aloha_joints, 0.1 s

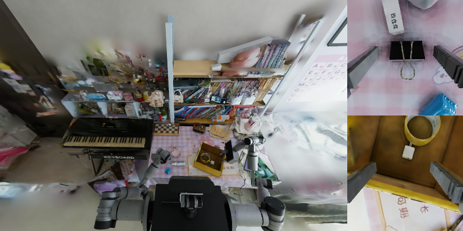R joints 145 -67 -97 -81 52 125 -64, 426 -307 148, 8 35 -93, 99 -12 3, 66. L joints -107 -107 128 -95 12 109 -41, 447 187 26, 22 1 -98, 8 -100 0, 65. Camera -112 44 1203, 70 4 -72, 4 -100 -2
[-1.871, -1.869, 2.238, -1.655, 0.203, 1.911, -0.716, 0.71, 2.531, -1.164, -1.690, -1.409, 0.900, 2.187, -1.109, 0.71]

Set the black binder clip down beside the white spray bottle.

[-1.870, -1.867, 2.234, -1.651, 0.201, 1.904, -0.714, 0.70, 2.531, -1.164, -1.690, -1.409, 0.900, 2.187, -1.109, 0.72]
